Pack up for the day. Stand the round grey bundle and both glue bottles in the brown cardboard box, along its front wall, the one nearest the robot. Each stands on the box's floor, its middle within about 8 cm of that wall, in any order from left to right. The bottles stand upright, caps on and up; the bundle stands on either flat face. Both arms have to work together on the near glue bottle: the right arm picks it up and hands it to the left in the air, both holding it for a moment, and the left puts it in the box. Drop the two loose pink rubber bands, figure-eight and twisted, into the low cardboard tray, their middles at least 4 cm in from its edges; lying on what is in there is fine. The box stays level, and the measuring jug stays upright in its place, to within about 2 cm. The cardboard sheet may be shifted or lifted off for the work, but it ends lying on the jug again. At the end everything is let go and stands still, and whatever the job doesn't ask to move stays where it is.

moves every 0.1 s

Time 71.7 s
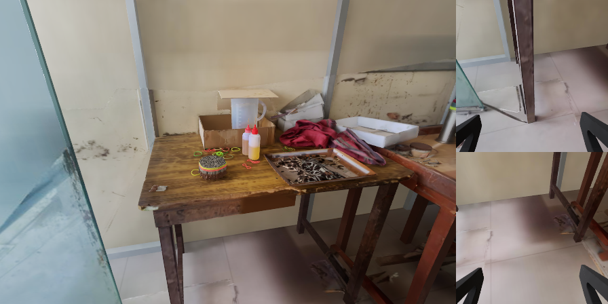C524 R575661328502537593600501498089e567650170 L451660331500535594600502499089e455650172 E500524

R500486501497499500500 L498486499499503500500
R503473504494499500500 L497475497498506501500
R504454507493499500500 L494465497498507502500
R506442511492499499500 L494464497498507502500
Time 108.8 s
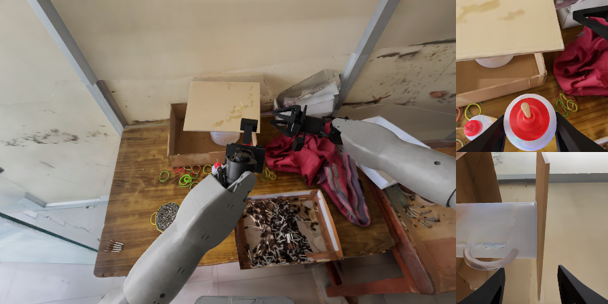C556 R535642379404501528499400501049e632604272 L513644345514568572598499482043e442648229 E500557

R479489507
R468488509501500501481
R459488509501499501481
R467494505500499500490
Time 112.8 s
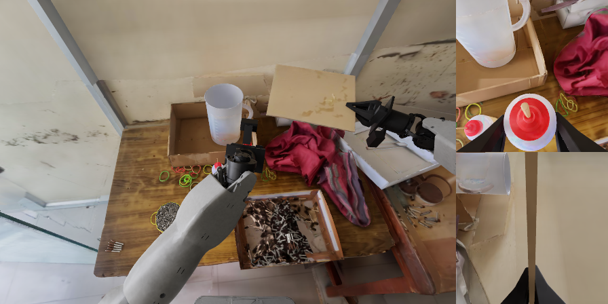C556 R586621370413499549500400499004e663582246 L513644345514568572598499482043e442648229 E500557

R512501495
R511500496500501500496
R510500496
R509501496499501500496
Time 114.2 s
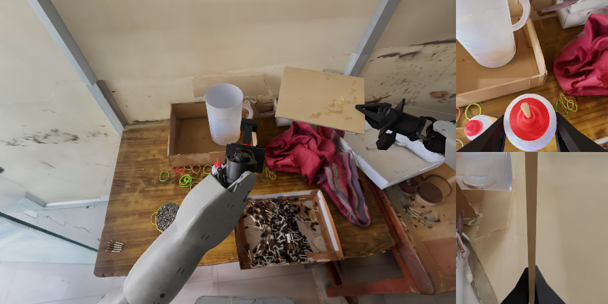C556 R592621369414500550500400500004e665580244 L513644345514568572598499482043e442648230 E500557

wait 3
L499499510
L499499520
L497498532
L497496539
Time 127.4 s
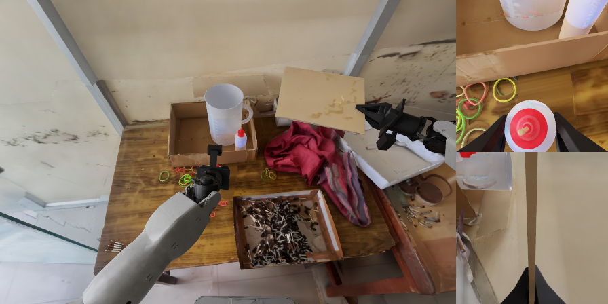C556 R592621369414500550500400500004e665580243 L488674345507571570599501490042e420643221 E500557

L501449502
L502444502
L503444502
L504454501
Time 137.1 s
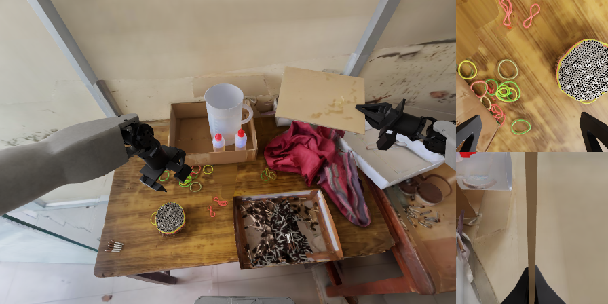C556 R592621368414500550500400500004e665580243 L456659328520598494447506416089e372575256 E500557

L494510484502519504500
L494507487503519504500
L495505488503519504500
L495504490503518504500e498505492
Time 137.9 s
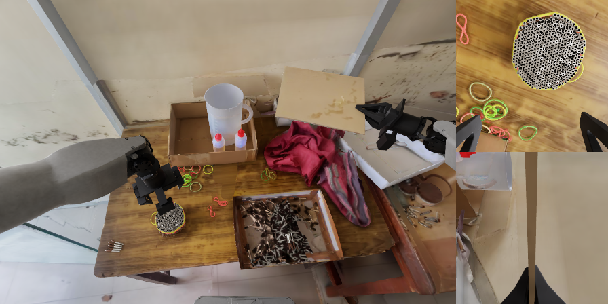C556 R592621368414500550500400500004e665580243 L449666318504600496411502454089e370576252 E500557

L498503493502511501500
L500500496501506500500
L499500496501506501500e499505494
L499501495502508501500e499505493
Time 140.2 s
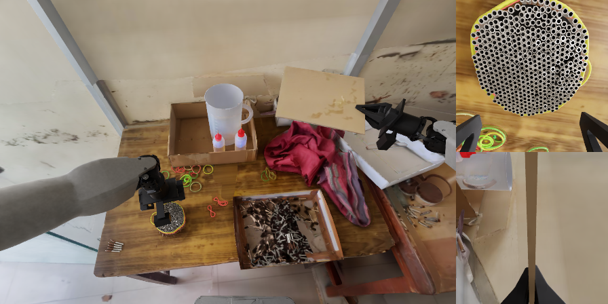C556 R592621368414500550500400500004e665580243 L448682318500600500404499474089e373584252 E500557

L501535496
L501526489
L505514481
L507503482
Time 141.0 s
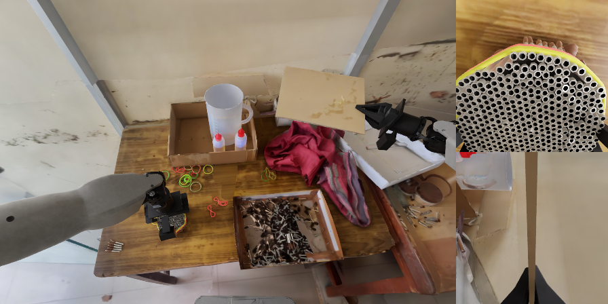C556 R592621368414500550500400500004e665580243 L450691311500600498403499474088e374589250 E500557

L499499499500499501471
L500499499500499500474e500503496
L500499500500500500474e500503496
L499494498500500500474
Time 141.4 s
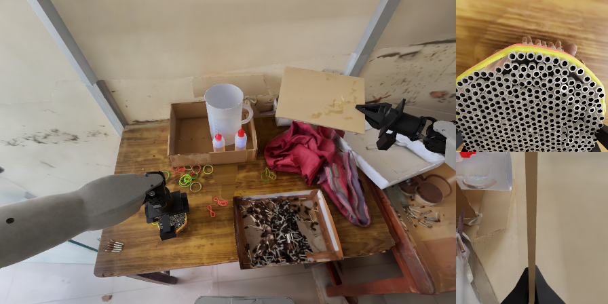C556 R592621368414500550500400500004e665580243 L450691311500600499404500473087e374589249 E500557

L499487499
L499478502
L500470507
L505462519
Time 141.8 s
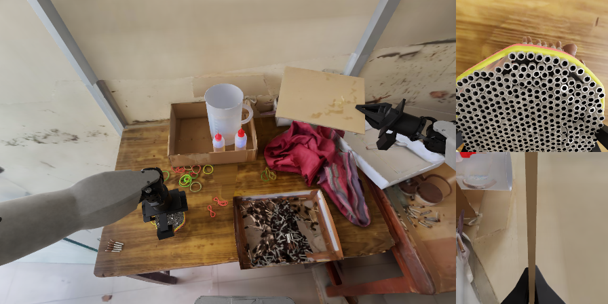C556 R592621368414500550500400500004e665580243 L450683310499600498404499473087e373587249 E500557

L508460526
L511461534
L515461537
L515466535
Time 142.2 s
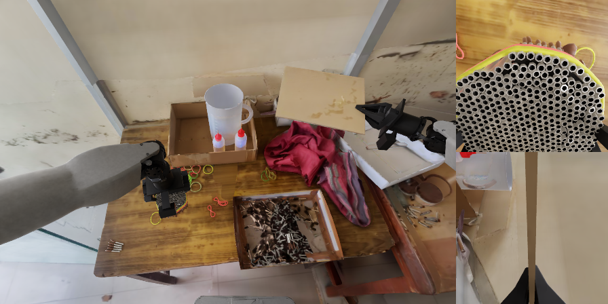C556 R592621368414500550500400500004e665580243 L454669322499600498404499473087e374584254 E500557

L512470532
L508476525
L507480520e508502511
L504488511e505503506
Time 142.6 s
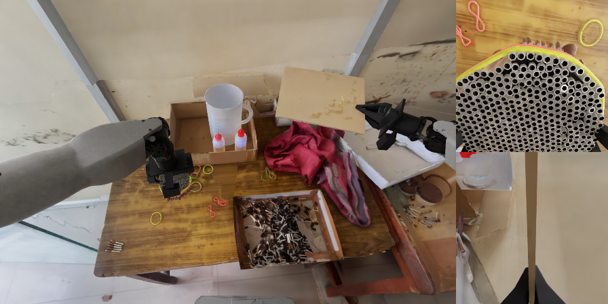C556 R592621368414500550500400500004e665580243 L457660332500600500404500473087e377584260 E500557

L503496504
L501502498
hold
hold
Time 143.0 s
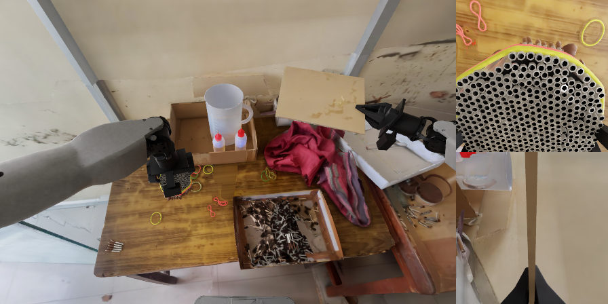C556 R592621368414500550500400500004e665580243 L457661331499600499404499473087e378585260 E500557

L500497502
L500497502
L500498501
hold
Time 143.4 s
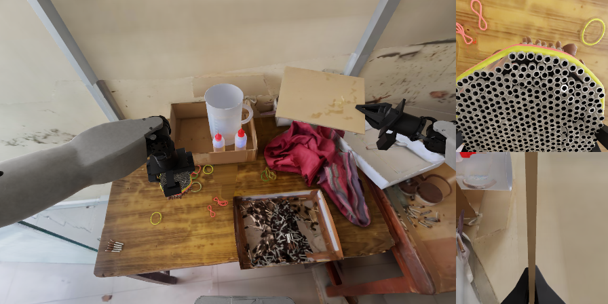C556 R592621368414500550500400500004e665580243 L457660331500600499404499473087e378585260 E500557

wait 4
L501499511500501501490
L502499522500503501490
L505498532500504500490
L506498536501504499490
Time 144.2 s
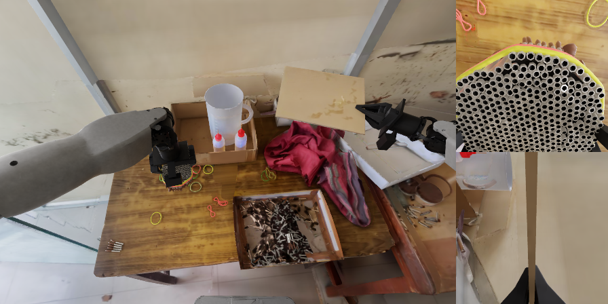C556 R592621368414500550500400500004e665580243 L457661338498600498403498477087e381586265 E500557

L505498533501503499490
L505498533501503500490
L505498535500504500490
L506498537500504500490
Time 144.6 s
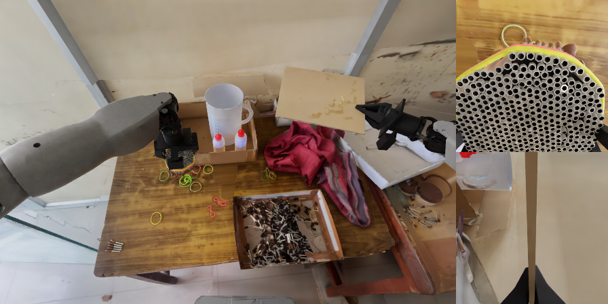C556 R592621368414500550500400500004e665580243 L458661353498600498402498482087e388587273 E500557

L506498538501504499490
L506498538501504499490
L504498538501504500490
L505502538501504500490
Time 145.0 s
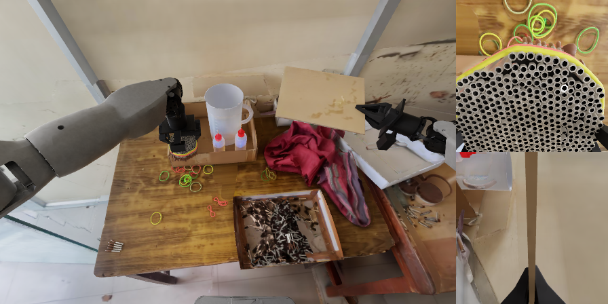C556 R592621368414500550500400500004e665580243 L459661368499600499401499488087e397588281 E500557

L507505538500504500490
L506507533500503500490
L506518521
L504530510e515502509
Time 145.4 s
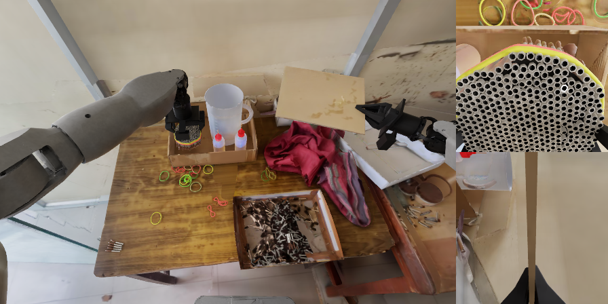C556 R592621368414500550500400500004e665580243 L462665380500600500400500492087e406589288 E500557

L502529503499501500490e510499507
L497530500
L499526503
L499526501
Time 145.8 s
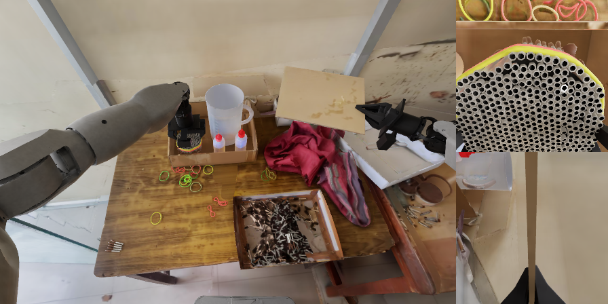C556 R592621368414500550500400500004e665580243 L461676381499600500400499492087e410591289 E500557

L502517498e504497504
L502515496e503494505
L499510502
L501507505
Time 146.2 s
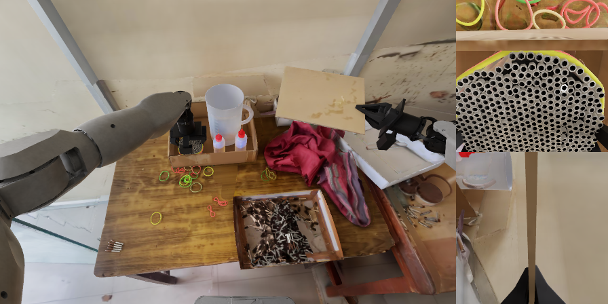C556 R592621368414500550500400500004e665580243 L461684379499600499400499493087e412591290 E500557

L500509502
L501510499
L500510498
L499510498
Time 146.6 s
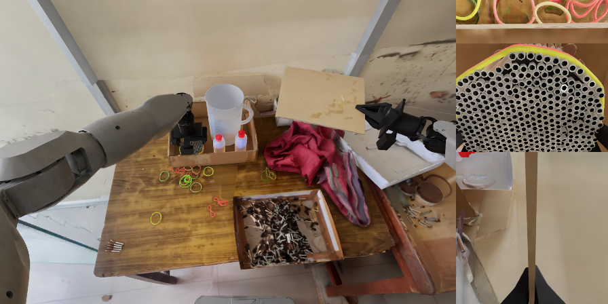C556 R592621368414500550500400500004e665580243 L462686380499600499400499492087e413592291 E500557

L499509499e503498502
L500508499e503498502
L500502502
L500502500
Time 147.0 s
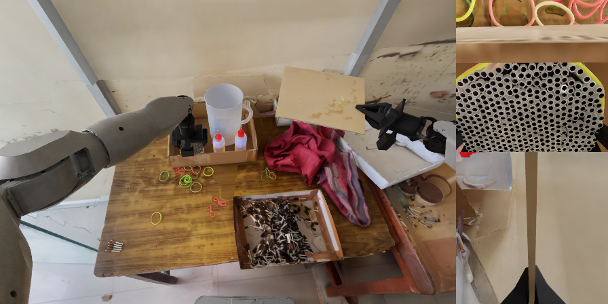C556 R592621368414500550500400500004e665580243 L462689380499600499400499493087e414592291 E500557

L499502499
L499502499
L499502499
hold
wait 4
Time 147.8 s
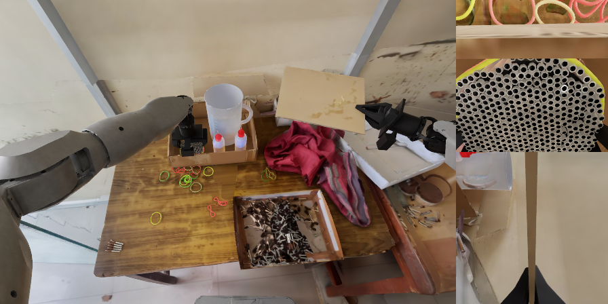C556 R592621368414500550500400500004e665580243 L462689380499600499400499492087e414592291 E500557

L500499501501500500514
hold
hold
hold
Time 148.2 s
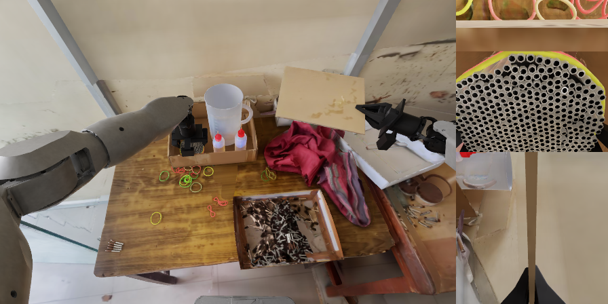C556 R592621368414500550500400500004e665580243 L462689381499600500400499492089e414592291 E500557

L500491500
L500483501
L500472501
L499461503
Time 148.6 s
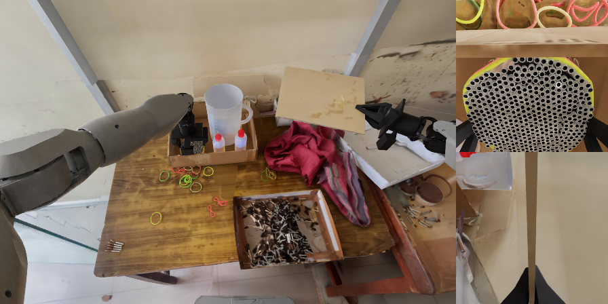C556 R592621368414500550500400500004e665580243 L462684379499600499400499492089e412590291 E500557

L499456502501499500500
L500457498501498500500
L501462496500498500500
R492499502 L504475484500493500500
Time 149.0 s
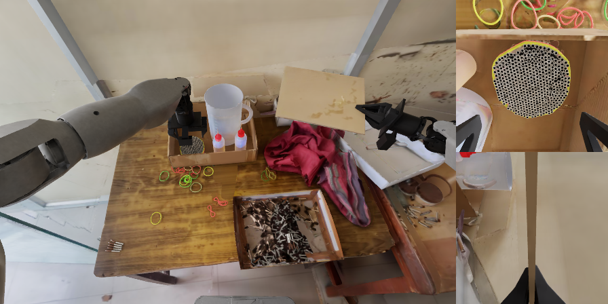C556 R592621369414500550500400500004e665580244 L463669378498600499401498489089e406584290 E500557

R484499504 L507487472501489500500
R481500505500499500496 L509493465500489499500
R470500506500497501496 L507499462499488500500
R463501507500496500496 L507500462499487500500
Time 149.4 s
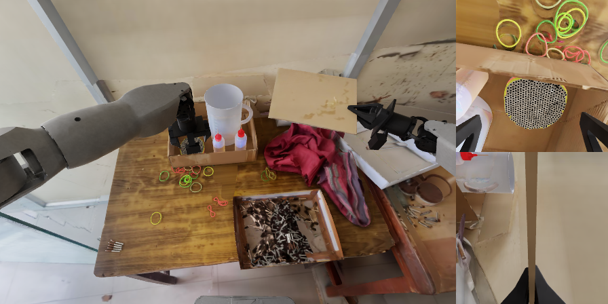C556 R586623370413501549499400501004e663582246 L467666366499600500404499471089e399583285 E500557

R461500508501496500496 L508500463500488500500
R461498509501496501496 L508501465500489500500
R461499510500496501496 L508500468499489500500
R459500510500496500496 L508501469499488500500e491510485
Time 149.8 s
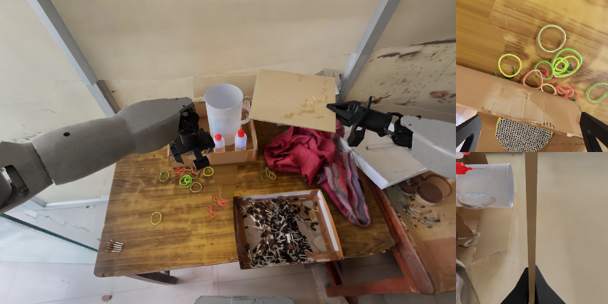C556 R573624372411501545500400501004e658586252 L470667354499600500410499457089e394585281 E500557

R473498507 L506500481500493499500e494508489
R473498507501498500496 L506505482500493499460
R469500508500498500496 L504506482500490501460
R464501510500497500496 L507506479500488500464
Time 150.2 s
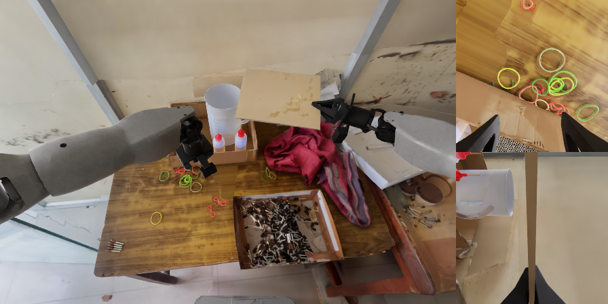C556 R561625376409501542499400501004e653590258 L473668346499600500418500443048e393588277 E500557

R471498506501497501496 L506504485499493500484
R469498505501497501496 L505505488499493500500
R467500507500497500496 L506506489500490500500
R463500510500497499496 L509507487500488500500
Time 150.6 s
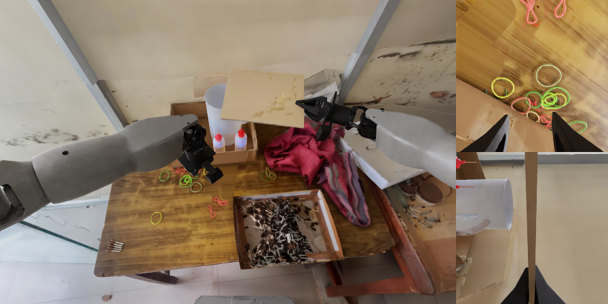C556 R550626378408501539499400501004e647593264 L474670342499600501426499432038e392591275 E500557

R472498507 L507505488499493500500
R469497506501497501496 L507506489499493499500
R467500507500497500496 L509506488500490499500
R463501510500496500496 L510509485500488500500
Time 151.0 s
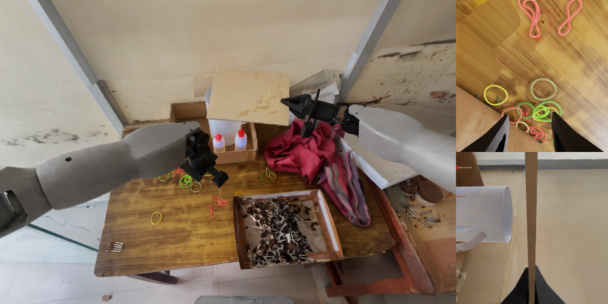C556 R540626381407501536500400501004e642596270 L476673338499600500435499424038e393593274 E500557

R472498506500497500496 L509506489499493500500
R469498505501497501496 L509505489499493499500
R466502506500497500496 L509506488500490499500
R467505508500497500496 L509506488500490499500
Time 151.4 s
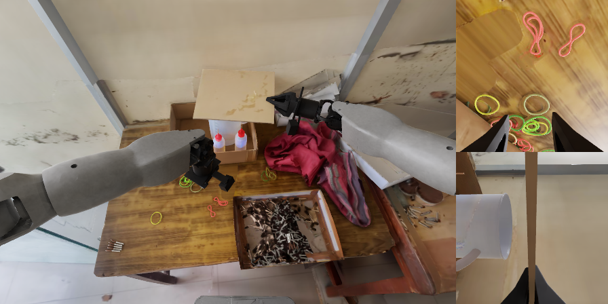C556 R529627384406501533500400501004e634598275 L479676334499600500446499416038e393596273 E500557

R472501505500497500496 L507506489499494500500
R480505501 L507504491500494500500e503509495
R489511501 L507503493500494500500e503509495
R495516502 L506504491500495499500
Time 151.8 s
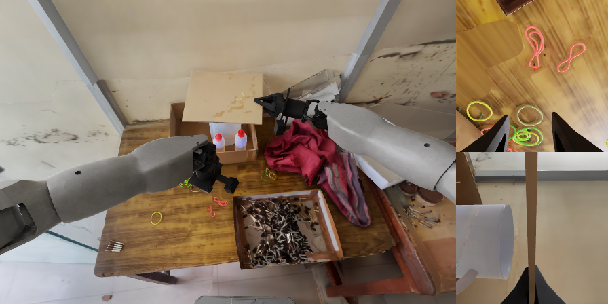C556 R520630385405500530500400500004e627600280 L481678331500600500455499411038e395599271 E500557

R496514502e492499506 L505504493500496500500
R495509501500499501496e493498506 L504503494500497500500
R493508500 L503501496500497500500
R493501502 L503500497
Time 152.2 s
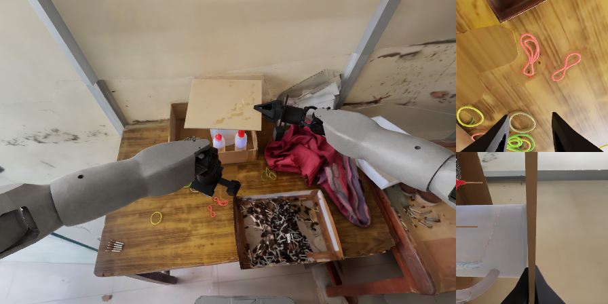C556 R520637385405501530499400501004e625601280 L482680328499600499460499409038e395601270 E500557

R495501502 L504500497500498499500
R495503501 L504500497500497499500
R496505500 L504501496
R496502500 L503500497
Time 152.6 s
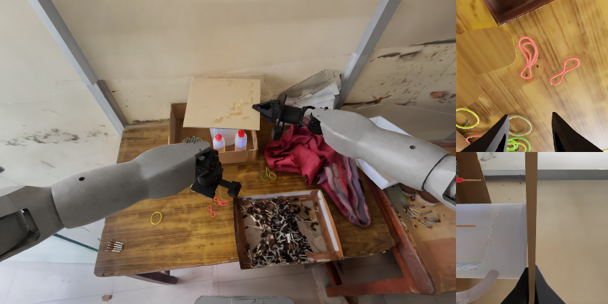C556 R519638386405500530500400500004e624602281 L483681327499600499462499407038e395602269 E500557

R497500499e499496503 L503498499
R498499499 L502498500
L502498500
R499496502 L502497500
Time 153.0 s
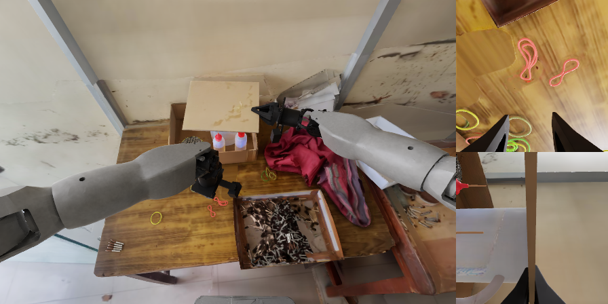C556 R518639385404500529500400501004e624602282 L483681327499600499462499407038e395602269 E500557

R499496502 L502497500
R500497501 L501498500
R500498501
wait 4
R500499499500499500526 L505502499
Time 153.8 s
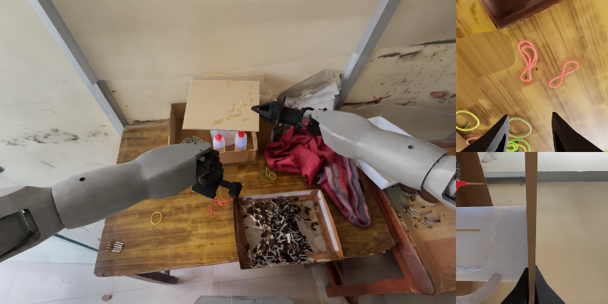C556 R518639385404500529500400501007e624601282 L483681327500600499462499407038e396602270 E500557

R500499499500500500526 L510505497500499500500
R500499500500500500520 L517508495
L520511494500499500500
R511500496 L518517495
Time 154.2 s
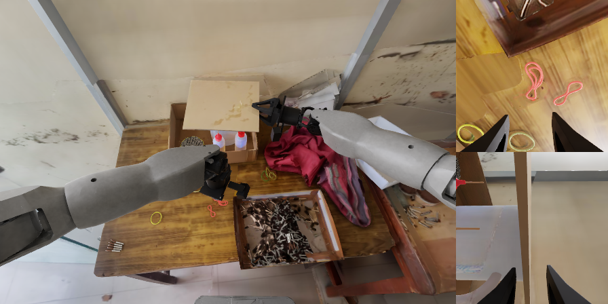C556 R518639385404500529500400501028e624601282 L489682326501600499464500407038e399604271 E500557

R521499492 L515523495
R533499490500500500540 L508523495e512517494
R543501491500501499540 L503519497e509515492
R540502492500501498527 L500516496
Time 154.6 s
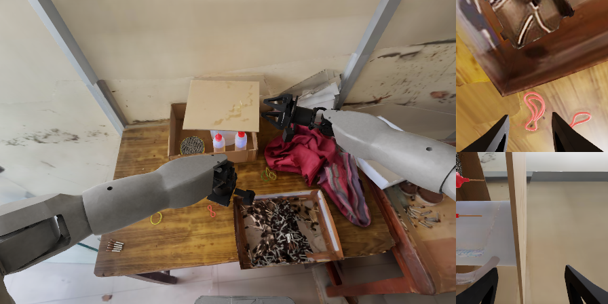C556 R529636383404500529500400499065e631599278 L494691324501600499464499407038e404611269 E500557

R535501492500500499508e522488489 L498512498
R528501490 L498508501
R523502491 L499506501
R519499493 L500505500
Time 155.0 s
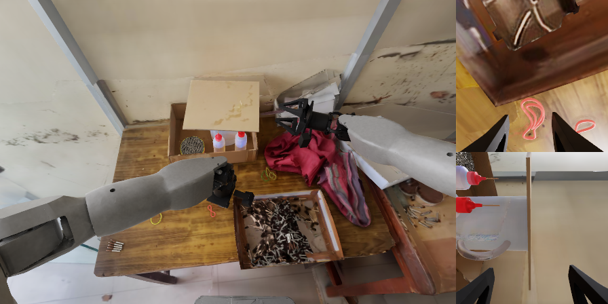C556 R540638379404500529500400500069e637596274 L493694324500600499464499407038e405612269 E500557

R515499495 L499504500
R512499496 L498504500
R512499497 L498504500
R510499497e507490499 L499504500e502506494
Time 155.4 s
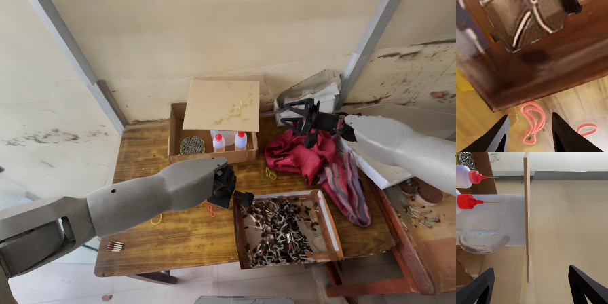C556 R544638378404500529500400500069e640595272 L493695324500600500464500407038e405613268 E500557

R509499497e507490500 L499504500e503506494
R509500497 L499505497
R509494500 L498505497
R509495500 L498503499
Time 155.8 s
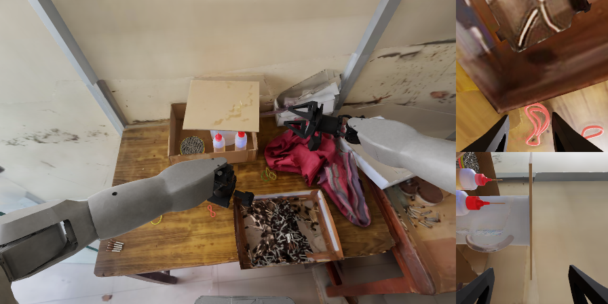C556 R546639377404501529500400501069e641593272 L494696325501600500465500406038e406614267 E500557

R506498500 L499503499
R503499499 L499502499
hold
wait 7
R500498500
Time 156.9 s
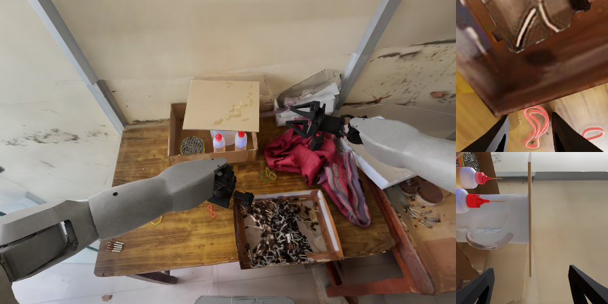C556 R547639376404501529500400501069e642593271 L493696325501600500464500407038e406614267 E500557

hold
L499501500
L500501500500499500478
L499501500500499500478
L499502498500500500488
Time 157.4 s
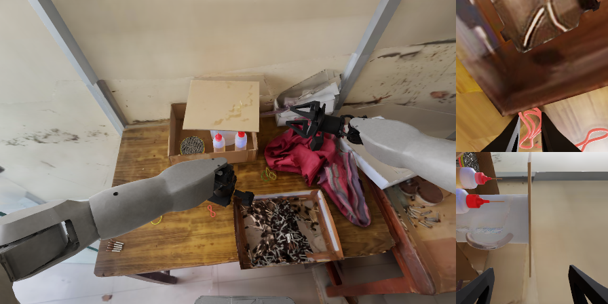C556 R547639376404501529500400501069e642593271 L494696326501600501464501407019e406615267 E500557

L500501497
L500501497
L500501497
L499491497
L500482497
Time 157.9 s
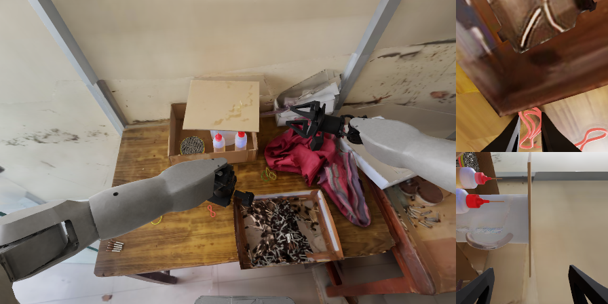C556 R547639376404500529500400501069e642593271 L494696324500600500464500407019e405614267 E500557

L500468499
L501457507
L501456511e494490504
L501462511e496493502
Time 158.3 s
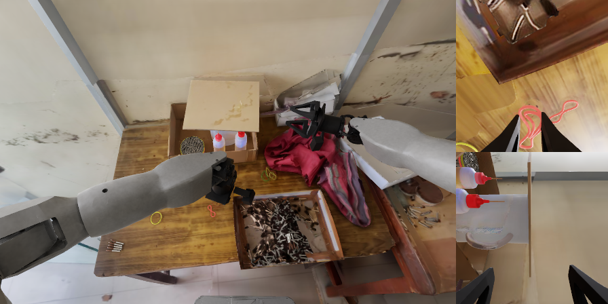C556 R548639376404500529500400501069e642593271 L493684324500600499464499407019e403611268 E500557

L502479506
L501492500
L501494502
L501493504
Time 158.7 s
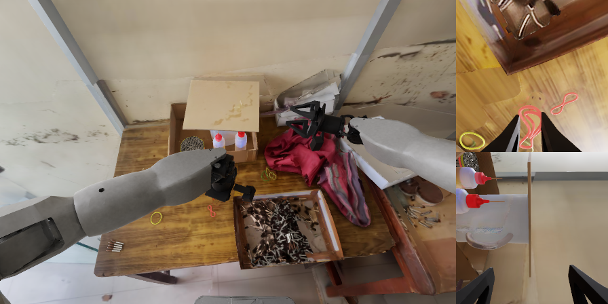C556 R548639376404501529500400501069e642593271 L493682324500600500464500407019e402611268 E500557

L501493505
L501493505
L501494503
L501495502
L501497502
L500498501
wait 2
L511499495
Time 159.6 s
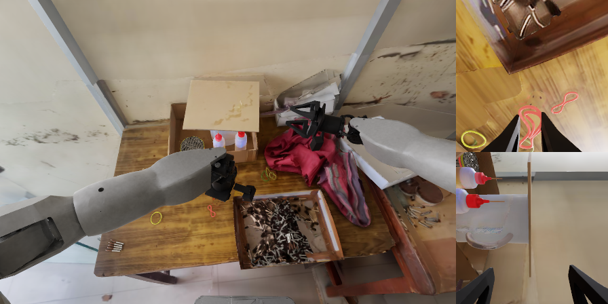C556 R548639376404500529500400501069e642593271 L493681324500600500464500407019e403611268 E500557

L522499490
L533497487
L540498484
L538498485
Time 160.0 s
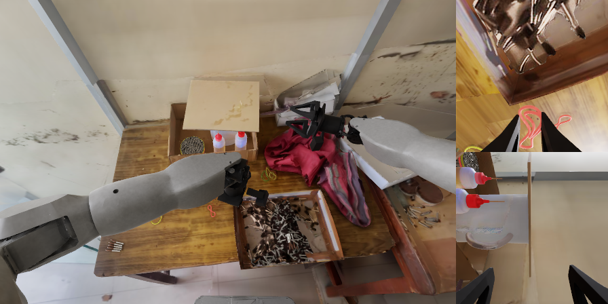C556 R548639376404500529500400501069e642593271 L503681320500600499465500406019e407613270 E500557

L536499486e526515503
L536501486e527516502
L539504482
L527503486
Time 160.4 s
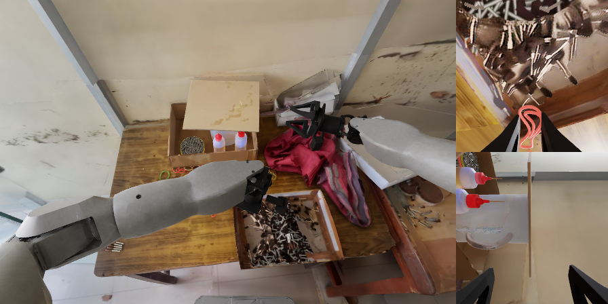C556 R548639376404500529500400501069e642593271 L516681315500600500465500406019e417618272 E500557

L524507489
L525512489
L521510492e521515494
L520507491e519514492
